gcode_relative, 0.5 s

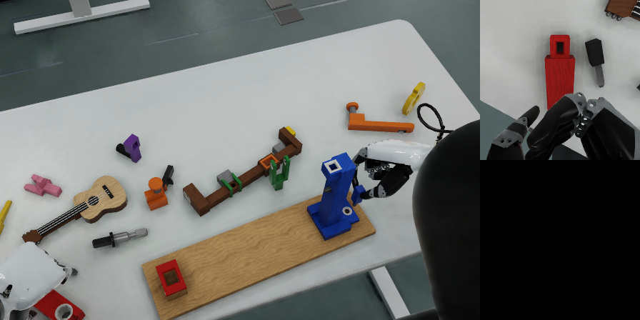R 390 -148 96, -20 83 -53, 98 20 -6, 14, tips -46 127 177, -52 166 196, -52 124 145, -72 130 134, -91 136 124. L 357 395 51, -7 -7 -99, 67 -74 1, 57, tips 50 101 185, 53 191 195, 55 125 144, 76 130 135, 96 133 126. Camera -14 172 858, 56 -15 -82, -26 -97 0

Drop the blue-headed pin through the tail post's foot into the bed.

T1 G91 G1 X2.6 Y2.1 Z-10.5 A-1.6 B-0.6 C0.1 S0.0
T2 G91 G1 X0.7 Y1.0 Z1.4 A0.2 B-0.1 C0.0 S61.9
